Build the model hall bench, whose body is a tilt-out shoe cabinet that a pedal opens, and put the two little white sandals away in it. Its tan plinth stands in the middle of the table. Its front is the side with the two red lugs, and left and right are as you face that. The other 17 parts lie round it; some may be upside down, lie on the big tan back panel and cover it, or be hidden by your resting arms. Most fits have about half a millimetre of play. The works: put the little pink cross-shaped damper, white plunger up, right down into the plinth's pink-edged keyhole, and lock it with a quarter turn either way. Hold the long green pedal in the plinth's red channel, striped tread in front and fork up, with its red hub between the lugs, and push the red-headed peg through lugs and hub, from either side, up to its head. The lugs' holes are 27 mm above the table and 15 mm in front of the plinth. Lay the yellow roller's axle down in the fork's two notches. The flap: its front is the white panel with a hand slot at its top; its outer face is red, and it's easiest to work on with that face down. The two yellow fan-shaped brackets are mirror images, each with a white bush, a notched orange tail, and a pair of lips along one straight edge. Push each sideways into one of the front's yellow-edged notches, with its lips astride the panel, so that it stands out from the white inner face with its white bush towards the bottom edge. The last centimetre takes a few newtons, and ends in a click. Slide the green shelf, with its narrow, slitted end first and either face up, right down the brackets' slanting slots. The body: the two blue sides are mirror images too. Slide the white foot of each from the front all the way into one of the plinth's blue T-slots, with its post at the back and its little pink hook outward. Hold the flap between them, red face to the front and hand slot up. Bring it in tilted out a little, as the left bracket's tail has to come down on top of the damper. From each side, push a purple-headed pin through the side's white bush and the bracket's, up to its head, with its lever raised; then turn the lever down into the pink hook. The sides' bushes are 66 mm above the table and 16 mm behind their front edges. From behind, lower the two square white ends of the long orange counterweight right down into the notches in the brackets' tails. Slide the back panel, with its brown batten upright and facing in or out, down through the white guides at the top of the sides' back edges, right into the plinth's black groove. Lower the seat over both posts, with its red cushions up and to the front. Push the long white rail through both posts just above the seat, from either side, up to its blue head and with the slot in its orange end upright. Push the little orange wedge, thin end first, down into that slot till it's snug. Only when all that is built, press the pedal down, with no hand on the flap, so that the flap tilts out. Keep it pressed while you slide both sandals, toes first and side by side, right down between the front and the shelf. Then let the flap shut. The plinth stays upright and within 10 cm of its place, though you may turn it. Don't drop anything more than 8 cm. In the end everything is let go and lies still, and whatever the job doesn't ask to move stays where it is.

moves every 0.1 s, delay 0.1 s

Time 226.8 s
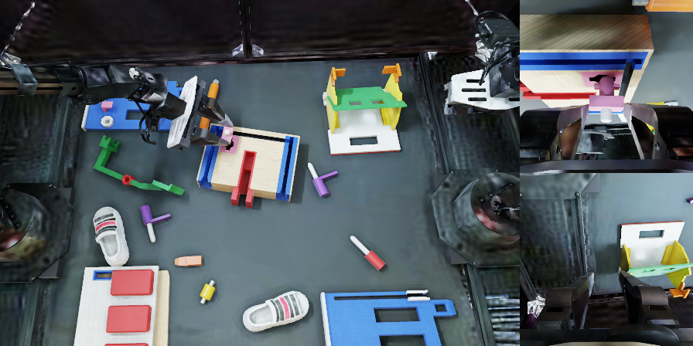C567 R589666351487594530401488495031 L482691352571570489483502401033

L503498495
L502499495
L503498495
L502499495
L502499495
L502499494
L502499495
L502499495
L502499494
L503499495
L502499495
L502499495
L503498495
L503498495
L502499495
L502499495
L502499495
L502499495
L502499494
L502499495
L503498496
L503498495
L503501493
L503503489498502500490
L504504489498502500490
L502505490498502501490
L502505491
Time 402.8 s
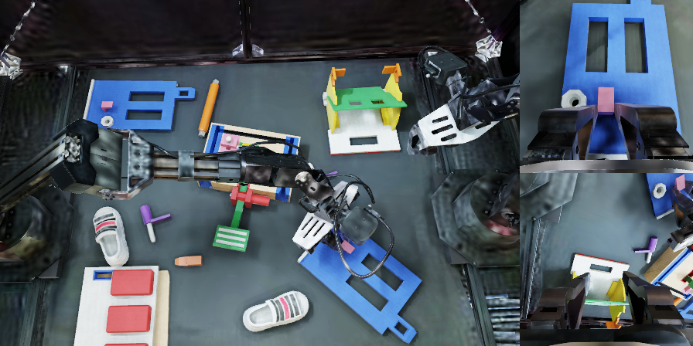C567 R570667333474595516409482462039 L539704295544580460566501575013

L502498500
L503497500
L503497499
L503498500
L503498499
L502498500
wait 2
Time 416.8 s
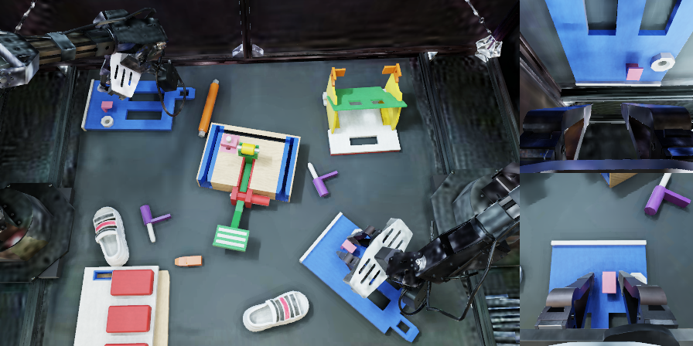C567 R540704295462587532567502574030 L409692386432573504504499600028

R501506502 L496505501499500503500
R500504500 L496505500499500503500
R501503501 L495505501498499504500
R501502500 L496505500499500503500
R501502499 L496505500499500503500
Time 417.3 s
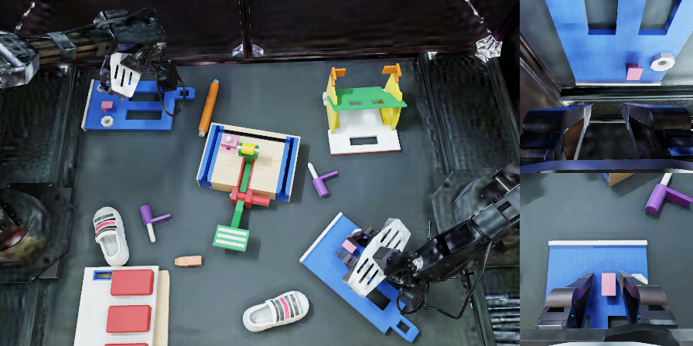C567 R539705295462587532567502574030 L409691386432573504504499600028

R500502499 L496505501499500503500
R501502500 L495505500498500503500
R500502500 L495505501499500503500
R501502500 L495505500499500503500
R500502499 L495505500498500503500
L495505500499500503500
R500502499 L495505500499499504500
L495505500498500504500
R501502500 L495505500499500503500
L495505501499500503500
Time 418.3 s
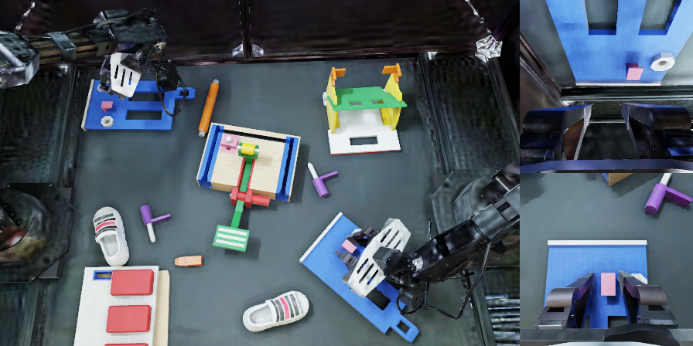C567 R540705295463587532567501574030 L409691386432573504504499600028

L495505501499500503500
L495505500499500503500
L495505500499499503500
L494505500498500504500
L496505500499500503500
L495505500499500503500
L494505500498500504500
L495505500498500504500
L495505500498500503500
L495505501499500503500
L495506501499499503500
L495506500499499503500
R500500499500500501471 L495505500499500503500
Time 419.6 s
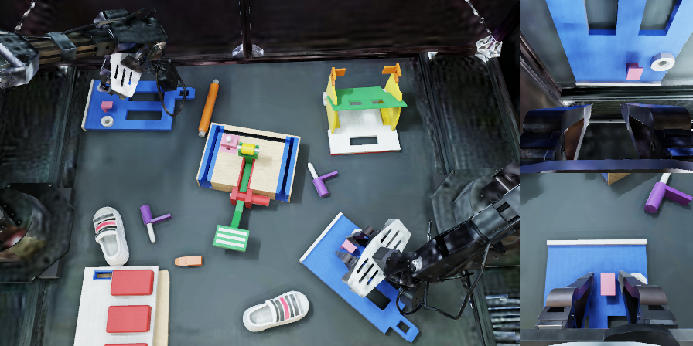C567 R540706295463587532568501574030 L409691387432573504504498600028

R500500499500500501471 L495505500499500503500
R500500500500499500484 L495505501499500503500
R501500500501499500486 L495505500498500504500
R500500500500499500486 L495505500498500504500
R501501500500499499486 L495505500499500503500
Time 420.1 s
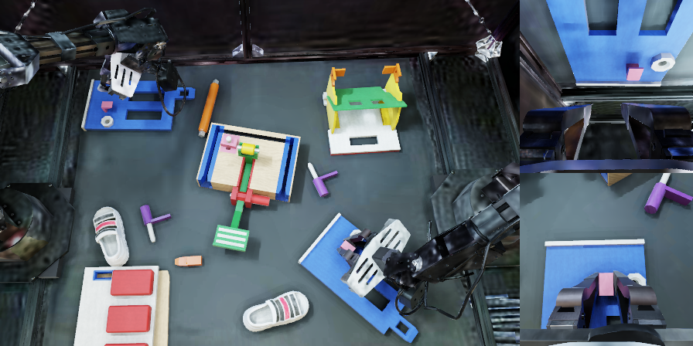C567 R539705295462587532568502573015 L409691387432573504504498600028

L495506500499500503500
L496505500498500503500
L495505500498499504500
L495505500499500503500
L495506501499500503500
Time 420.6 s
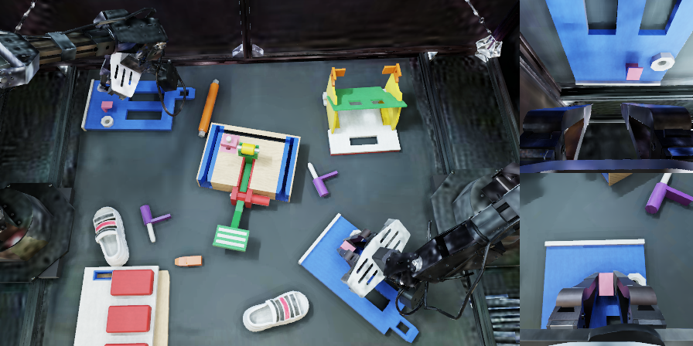C567 R539706295462587532568502574015 L409691386432573504504499600028

L496505501499500503500
L495505500498500503500
L495505500499500503500
L495505500499500504500
L495504501499500503500
L495505500498500503500
L494505500498500504500
L495505500499500504500
L495506500499500503500
L495506500498500503500
L495506500498500503500
L495505499498500504500
L494505500498499504500
L495505500499499504500
L496506501499500503500
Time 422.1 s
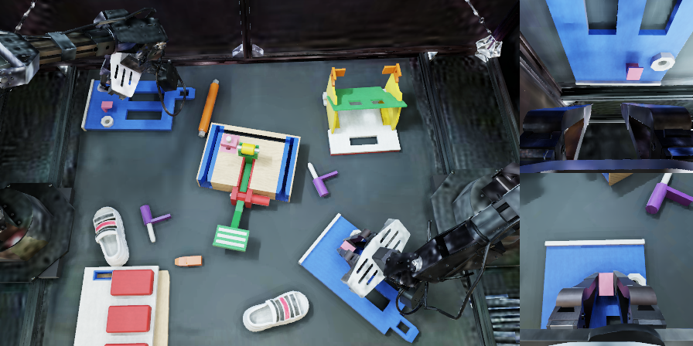C567 R539706295462587532567502574015 L409691386432573504504499600028

L495506501499500503500
L495506500498500503500
L495505500498500503500
L495505500499500503500
L495505500499500503500
R498493499500501501490 L495505500499500503500
R497487498499501502490 L495505500498500503500
R496475497496502505490 L495505500498500504500
R495466494493503506490 L495504500499500503500
R497461491484508510490 L495505500499500503500
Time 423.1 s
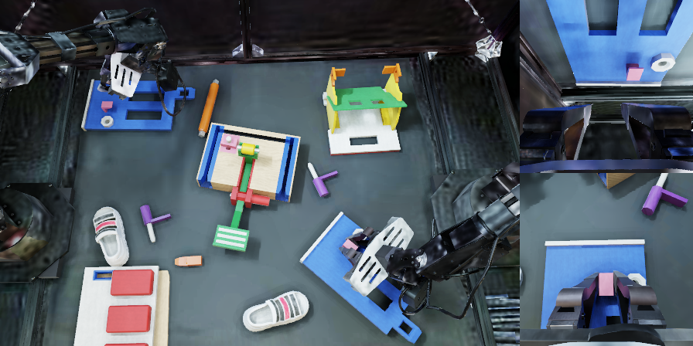C567 R540703295463587531568503573015 L409692387432573504504498600028

R498460488476512514490 L495506500498500503500
R497459485470514517490 L495505500499500503500
R496458483467515518490 L494505500499500504500
R494456481465515518490 L496505500499500503500
R492454479464514518490 L495505500498500504500
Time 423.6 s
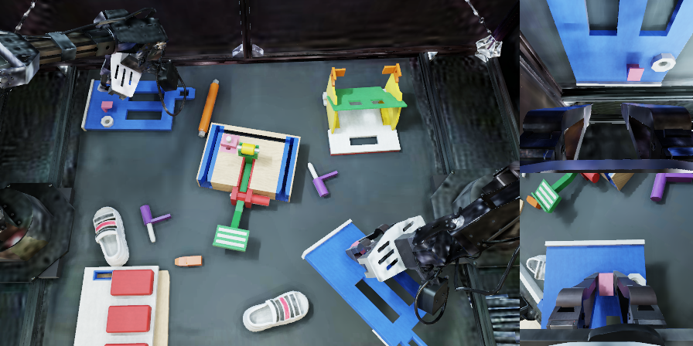C567 R539684289447585504574544550015 L410692387432573504504498600028

R491451478462514518490 L495505500498500504500
R489450477462513517490 L495506499498500504500
R485444475460513516490 L495506500499500503500
R481439473459512515490 L496505500499500503500
R473441473459512512490 L496506501499500503500
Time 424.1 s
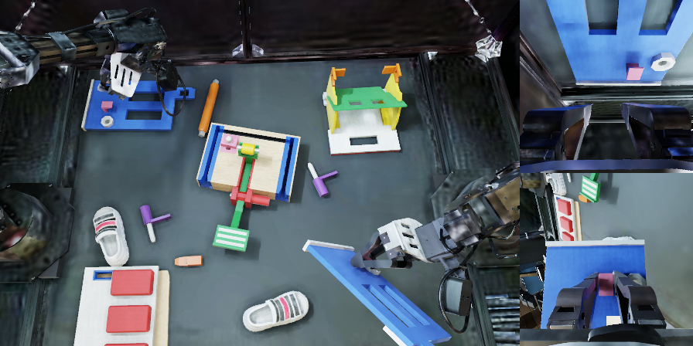C567 R536664279427563473566575500015 L409691387432573504504498600028

R467442473459512510490 L495505500498500503500
R457458481460515505490 L495505500498500503500
R450473487461518501490 L495505500499500503500
R451504504464523495490 L495506500499500503500
R456527515466526492490 L495505500498500504500
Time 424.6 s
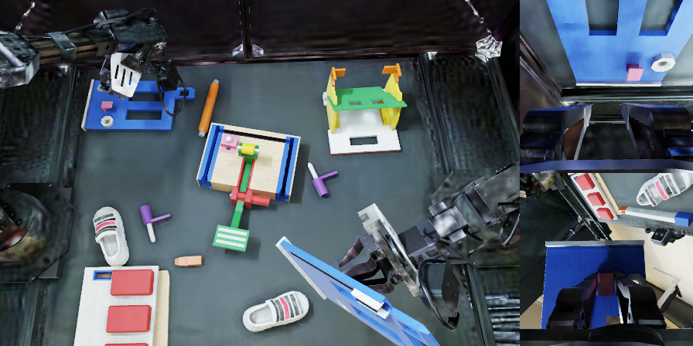C567 R522650270417540462555562444015 L410692387432573504504498600028

R465544526468529490490 L495505500498500504500
R473552532470531489490 L495505500499500503500
R481556536473533491490 L495505501499500503500
R485559540476534492490 L496505500499500503500
R490556537481533494490 L495505500498500504500
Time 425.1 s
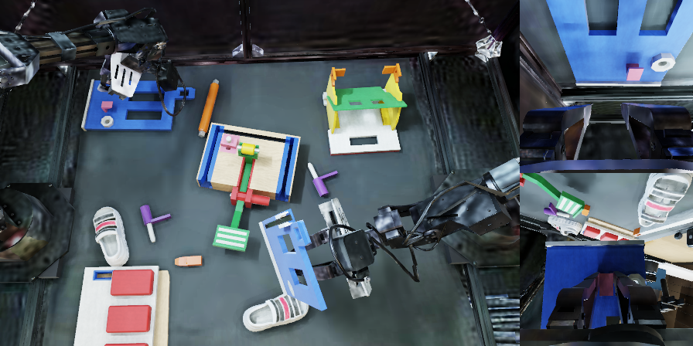C567 R509672282411543484527520406015 L409692387432573504504498600028

R495553534485530495490 L495505500498500503500
R495539528489526498490 L495506500498500503500
R493530522492521500490 L495505501499500503500
R494518513495514501490 L495505500499500503500
R493509507497509502490 L496505500499500503500
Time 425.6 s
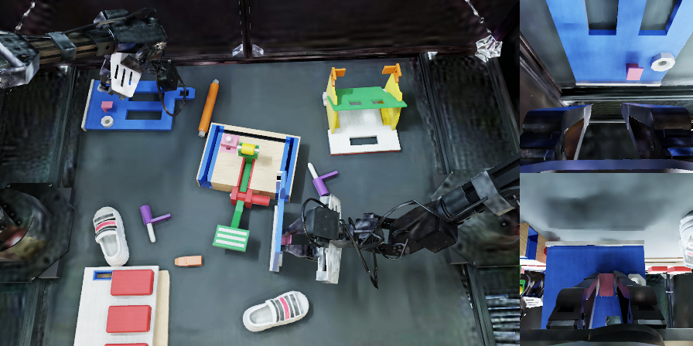C567 R508694297414550513486501401015 L409691387432573504504498600028

R495502503498505502490 L496505500498500503500
R497500502499502502490 L495506501498500503500
R496497500 L495505500499500503500
R495495500 L495506500499500503500
R495495499 L495505501499500503500
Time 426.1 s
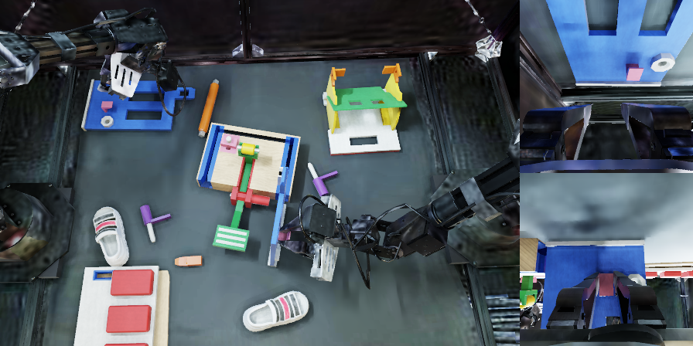C567 R508697299416551517480500402015 L410692387432573504504498600028

R496495499 L495505500498500504500
R496495499 L495505500498500504500
R496495499 L495505500498500504500
R496494499 L495505500499500503500
R496495499 L495506501499500503500
R496495499 L495505501499500503500
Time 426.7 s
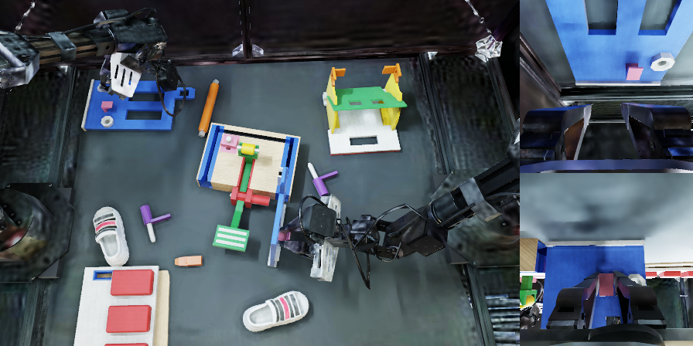C567 R507697299415551517480500402015 L409692386432573504504498600028

R496495498 L495505500498500503500
R496495499 L495505500498500504500
R496495499 L495505500499500503500
R496495499 L495505500499500503500
R496495498 L495505500499500503500
R496495499 L495505500498500504500
R496494499 L495505501498500504500
R496495499 L495505500499500503500
R496495499 L495505501499500503500
R496494499 L496505500499500503500
R496495499 L495505500498500503500
R496495499 L495506500498500503500
R496495499 L495506501499500503500
R496496499 L495505500499500503500
R496495498 L495505501499500504500
R496496498 L494505500498500504500
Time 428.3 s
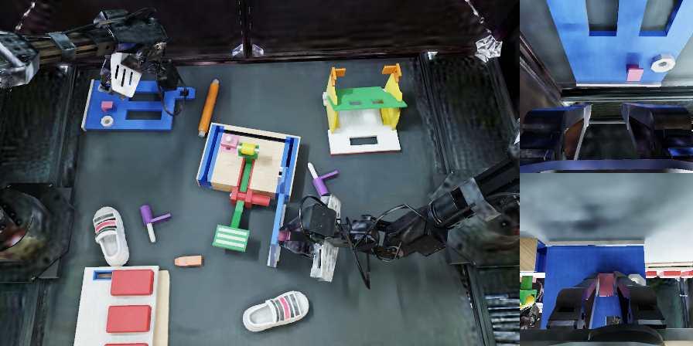C567 R507697299415550517480500402015 L410692387432573504504498600028

R496496499 L494505500498500504500
R497496500 L495505500498500503500
R496496499 L495505500499500503500
R495492500 L495505500499500503500
R493488501499501503490 L496505500499500503500
R496490503 L495504500499500504500
R497490503499501502490 L494505500498500504500
R499492504 L495504500499500503500
R499495502 L495505500499500503500
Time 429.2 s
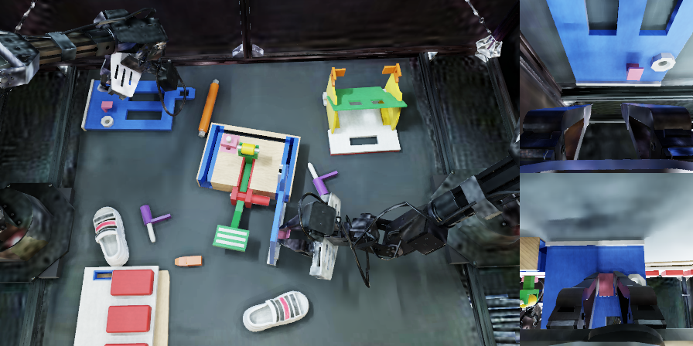C567 R507696300416551518479500402015 L409691387432573504504498600028

R497495501500500501490 L496505500499500503500
R498496501 L495505500498500503500
R497496501 L495505500498500503500
R497495500 L495505500499500503500
R497495500 L495505500499500503500
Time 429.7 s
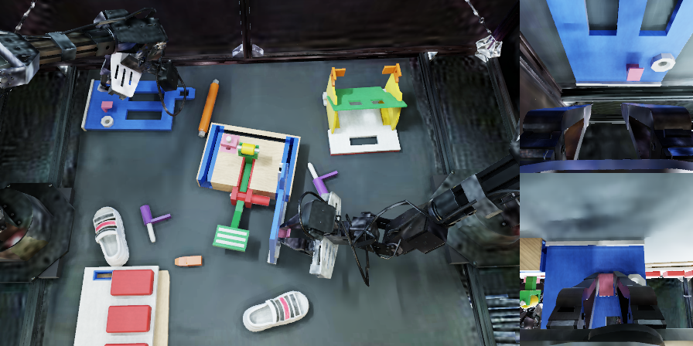C567 R508696300416551518479500402015 L410692387432573504504498600028

R498495500 L495505499498500504500
R497495500 L495505500498500504500
R498495500 L495505500499500503500
R497494499 L495505500499500503500
R498495500 L495505501499500503500
R497495499 L495505500498500503500
R497494499 L495505500498500504500
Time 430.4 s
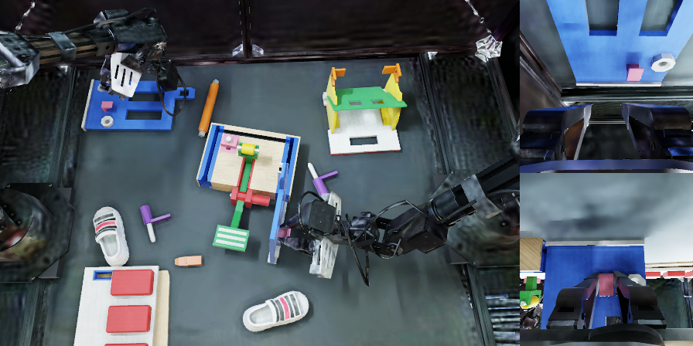C567 R508696300416551518479500402015 L410692387432573504504498600028

R497494499 L495505500498500504500
R497495499 L494505500499499503500
R497495499 L495505501499500503500
R497495499 L496505501499500503500
R497495499 L495506500498500503500
R497495500 L495505500498500503500
R497495499 L495505500499500503500
R497494499 L495505501499500503500
R497495499 L495505501499500503500
R497495499 L495505500499500503500
R497495499 L495505500499500503500
R497494499 L494505500498500504500
R497495500 L495505499498500504500
R497495499 L495504500499500503500
R495492499 L495505500499500503500
R493488500499500503490 L495505500498500503500
R492487499499499504490 L495505500498500504500
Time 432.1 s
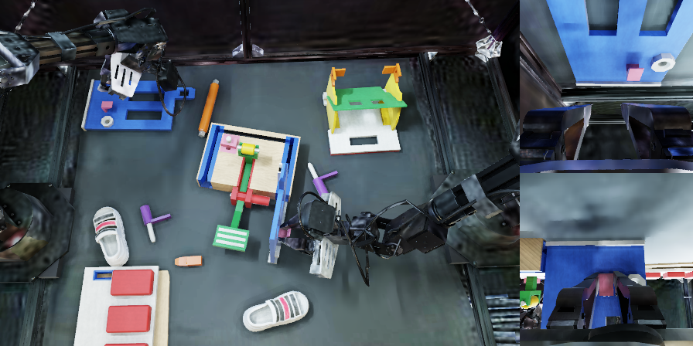C567 R508697300416552518479500402015 L410692387432573504504498600028

R492488500499500504490 L495505500499500503500
R495493500 L495505501499500503500
R498496500499500501490 L495505500499500503500
R498497500 L495505501499500503500
R498497501 L495505500498500503500
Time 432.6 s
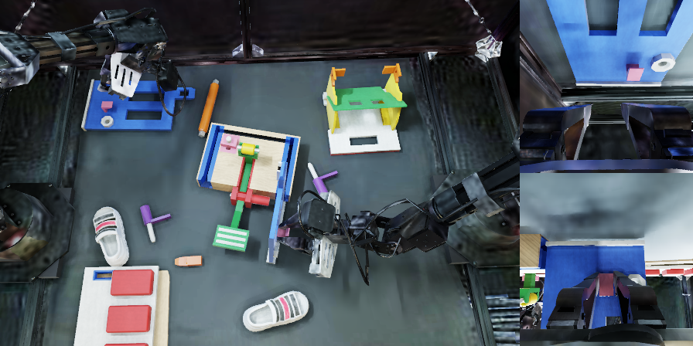C567 R507695300416551517479500402015 L410692387432574504504498600028

R498496501 L495504500498500504500
R498495500 L495505500499500504500
R498496500 L495505500499500503500
R498496500 L495505500498500503500
R498496500 L495505500498500503500
R498496500 L495506500498500504500
R498496501 L495505500499500503500
R498495500 L495505500499500503500
R498496500 L495505500499500503500
R498496500 L495505500499500504500
R498496500 L495505500498500504500
R498496500 L495504500499500503500
R498496500 L495505500499500503500
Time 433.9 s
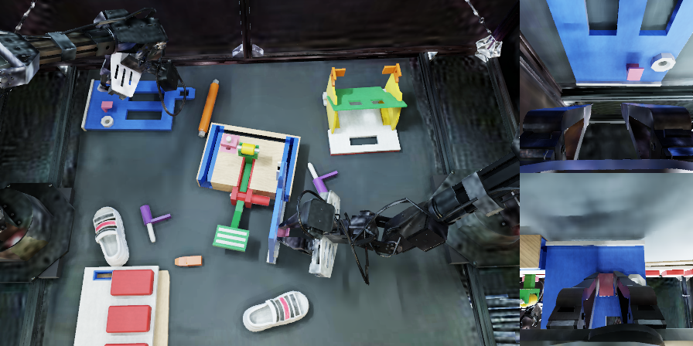C567 R507696300416551517480500402015 L409692387432573504504498600028

R498496500 L495505501498500503500
R498496500 L494505500498500504500
R498496500 L495505500499500503500
R498496500 L495505500499500503500
R498497500 L495505501499500503500
R498496500 L495505499498500504500
R498496501 L495505500498500504500
R498496500 L495505499498500504500
R498496500 L495505500499500503500
R498496500 L495505501499500503500
R498496500 L495505501499500503500
R496491500500501503490 L495505500499500503500
R495488500500501503490 L495505501499500503500
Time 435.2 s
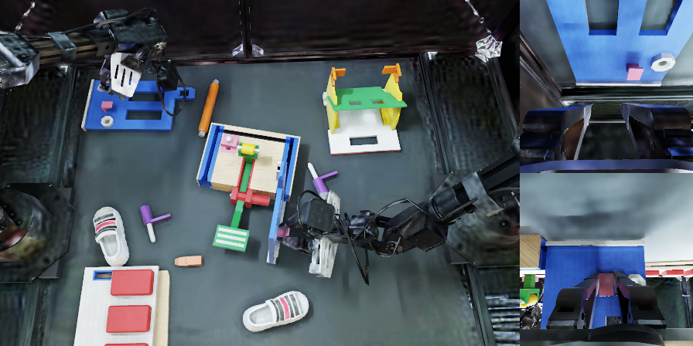C567 R507696301416551517480500402015 L409691387432573504504498600028

R495488500500500503490 L495505500498500503500
R494489501 L495505500498500503500
R497495500 L495505500498500504500
R498497499500500501490 L495505500498500503500
R499499500 L495505500499500503500
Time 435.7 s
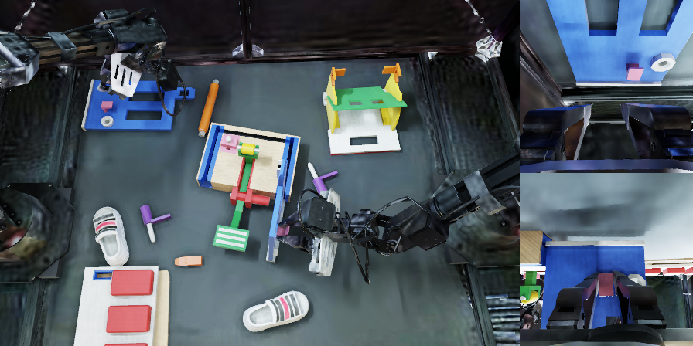C567 R507694301416551518479500402015 L409692387432573504504498600028

L495505500499500503500
R499498500 L495505500499500503500
L495505500498500504500
R498499499 L495505500499500503500
L494505500498500504500
L495505500498500503500
R498498499 L495505500498500504500
R499499499 L495505500499500504500
L495505500499500503500
L496505500499500503500
L495506500498500503500
L495505501499500503500
L495505500499500503500
L495505500498500504500
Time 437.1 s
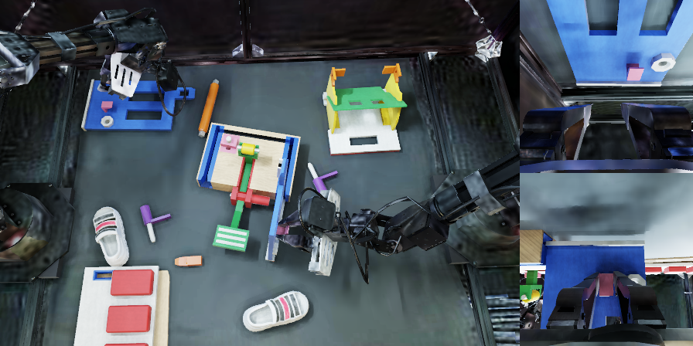C567 R507694301415550518479500402015 L410692387432573504504498600028

L494505500498500504500
L496505499498500503500
L495505500499500503500
L496505501499500503500
L495505501499500503500
L495505500498500503500
L495505501499500503500
L495505500499500503500
L495505500498500503500
L495505500499500503500
L494505500499499504500
R500501499500499499490 L495505500499500503500
L494505500498500504500
L495505500498500503500
L495504500499500503500
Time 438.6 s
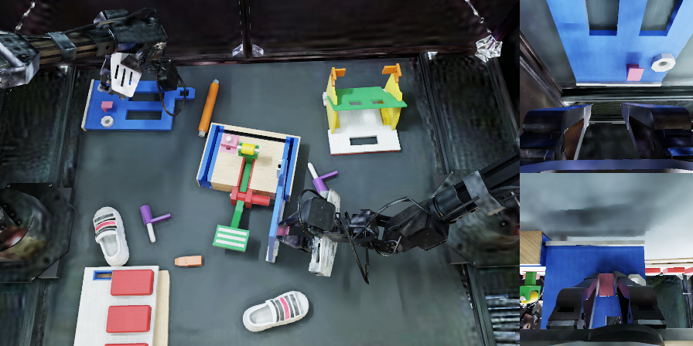C567 R507694301416551518479500402015 L410692387432573504504498600028

L495505500499500503500
L495505500499499503500
L494505500498500504500
L495505500498500503500
L495505500499500503500
L495505500499499503500
L495505500498500503500
L495505500498500504500
L495505500499500503500
L495505500499500503500
L495505501499500503500
L495505500498500504500
L495505500498500504500
L495505500498500504500
L496506501499500503500
